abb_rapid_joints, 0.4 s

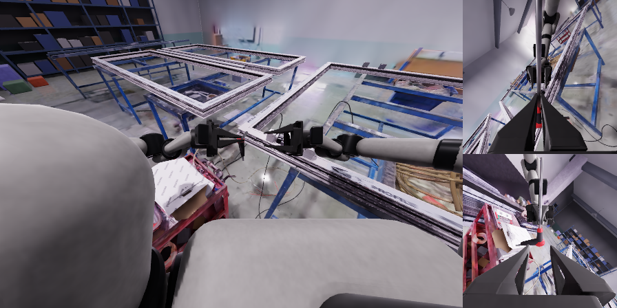R joints -55 70 -74 -109 16 -62 -17, 374 -50 410, -1 100 1, 70 0 72, 36. L joints -55 76 -74 -118 15 -56 -16, 353 37 429, 0 -100 0, -70 0 -71, 6. Torso joints 596. Base. Camera 65 61 664, 70 0 -72, 0 -100 0
T_ROB_R: MoveAbsJ [-54.6,70.5,-74.0,-108.6,15.7,-61.7,-17.3], vmax, fine, tool0;
T_ROB_R: g_MoveTo 35.9;
T_ROB_L: MoveAbsJ [-55.0,75.7,-73.8,-118.2,15.1,-56.4,-16.0], vmax, fine, tool0;
T_ROB_L: g_MoveTo 5.8;
Set_torso [595.7];
Set_base [0.0,0.0,0.0];

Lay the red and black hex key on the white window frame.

T_ROB_R: MoveAbsJ [-54.4,60.7,-73.7,-113.6,11.3,-47.1,-11.8], vmax, fine, tool0;
T_ROB_R: g_MoveTo 36.0;
T_ROB_L: g_MoveTo 0.0;
